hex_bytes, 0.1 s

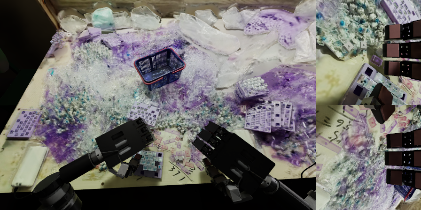R 177 513 118, -85 53 -2, -9 -11 99, 36, tips -23 92 161, -34 129 158, -38 149 132, -36 167 106. L -59 578 140, 78 53 -32, -25 -20 -95, 33, tips -21 -99 156, -33 -131 149, -40 -150 124, -38 -169 98. Camera 619, 1 85 53, 100 -2 0

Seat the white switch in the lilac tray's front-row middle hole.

800800800800800800B3F8008008008008008008008008008008008007F4808809800800800BCB800800800800800800800800800800800800
